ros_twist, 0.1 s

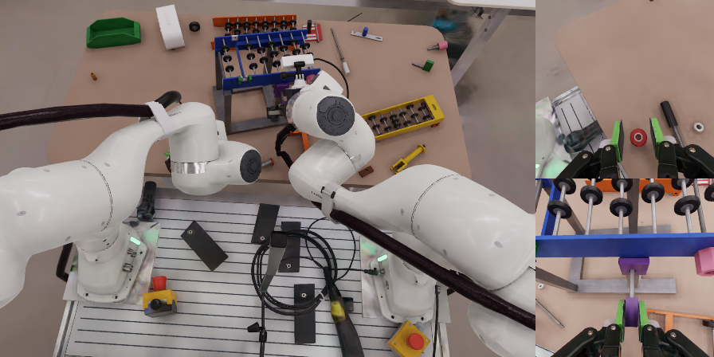R 312 -47 159, 57 23 -79, 27 -96 -9, 14. L 216 244 73, 40 66 -64, 86 -51 0, 32. Camera -258 -27 1010, 40 1 -92, 6 -100 1

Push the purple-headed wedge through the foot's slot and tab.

right_twist: {linear: {x: 0.025, y: 0.007, z: -0.002}, angular: {x: 0.00, y: -0.05, z: 0.00}}
right_gripper: {position: 0.000}
left_twist: {linear: {x: 0.000, y: 0.000, z: 0.000}, angular: {x: 0.00, y: 0.00, z: 0.00}}
left_gripper: {position: 0.032}
